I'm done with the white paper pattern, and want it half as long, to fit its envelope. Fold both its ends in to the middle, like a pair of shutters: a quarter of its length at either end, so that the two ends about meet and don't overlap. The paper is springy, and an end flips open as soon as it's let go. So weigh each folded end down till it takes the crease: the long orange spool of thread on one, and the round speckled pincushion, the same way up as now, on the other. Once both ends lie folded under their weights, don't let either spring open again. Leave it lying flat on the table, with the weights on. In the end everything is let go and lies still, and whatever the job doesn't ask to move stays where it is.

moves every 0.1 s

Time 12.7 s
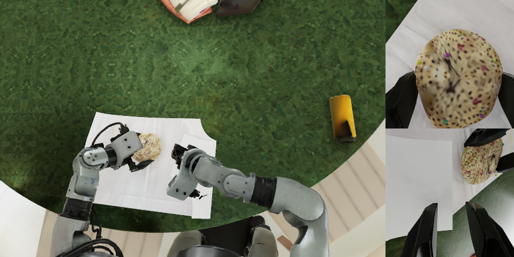C577 R468698278453583530424445534026e533660248 L445711284560574530544500410071e416669224

hold
hold
R502506499495507505500
R503513498491513510500
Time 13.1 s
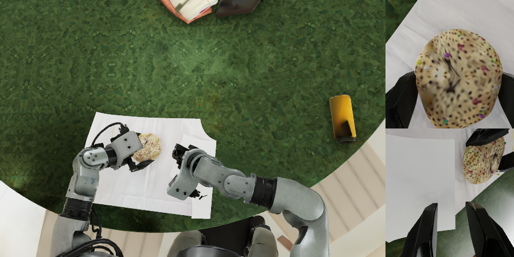C577 R468698278453583530425445536026e533660248 L445711284560574530544500410071e416669224

R504517495485522518500
R505517493482527522500
R507514490479530523500
R508509488479530524500
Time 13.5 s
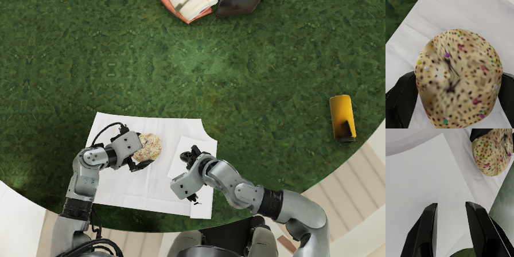C577 R471707275443577528458443571026e537673240 L445711284560574530544500410071e416669225

R508506485480530524500 L503491499
R508505483480530524500 L507481499
R508502481480530524500 L524474497500505500490
R508500479480529524500 L540473495500509499490
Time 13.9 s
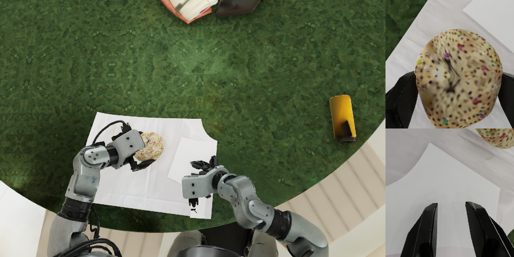C577 R475710269435568533503460591026e540684228 L449705284561574528541501409071e416667226

R507498477480529524500 L557483491499514499490
R507498476481529524500 L564494486498517500490
R506497478483525521500 L558508486497513501490
R505497481486521518500 L547519487497507502490
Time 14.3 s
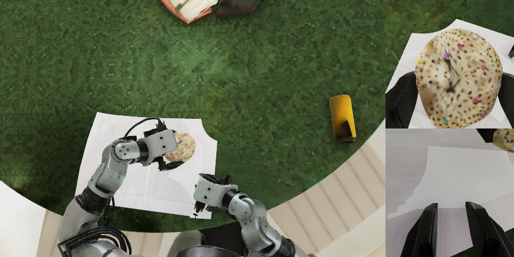C577 R479711263432561540540484590026e538692213 L469701282566573519526501403071e419669233

R500496488492511511500 L528524491498502502490
R496496492497504506500 L517523494
R494497494500499503500 L506518498
R493497493500498503500 L503514499
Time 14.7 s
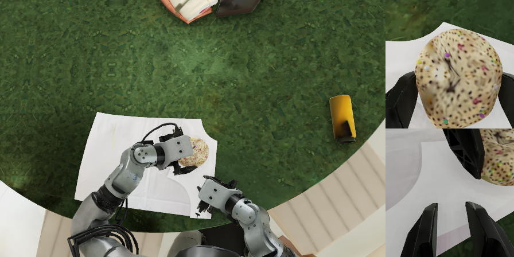C577 R481711262432558545551493586026e537693208 L476709280565574516525500403071e423674235

R492497493499497503500 L500508500
R493498493499498502500 L501504500
R494499493
R495500495
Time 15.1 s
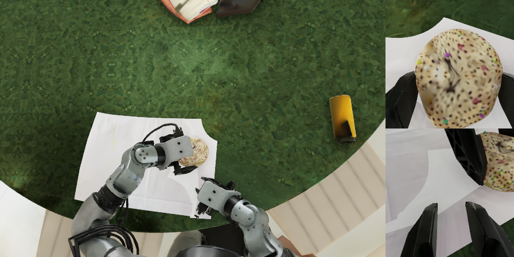C577 R479710260431557544550494586026e537693208 L476710280565574517525500403071e423674235

R497500497
hold
hold
hold
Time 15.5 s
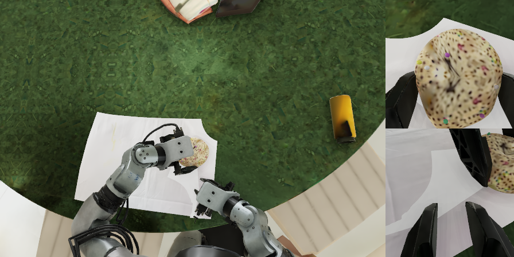C577 R479710260430557543550495587026e536694208 L476711280565574517525500403071e423674235

hold
hold
hold
hold
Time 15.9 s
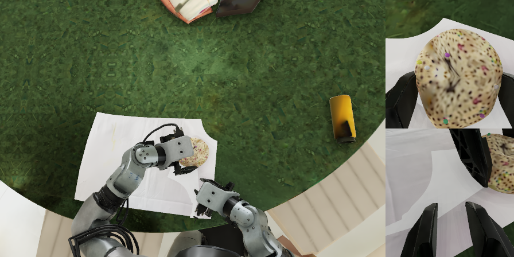C577 R479710260430557543550495587026e536694208 L476711280565574517524500403071e423674235

hold
hold
R505493498500500500540 L500499500500500500514
R509485496500500500540 L500499500500500500512
R514482496500500500540 L493489498500500500510
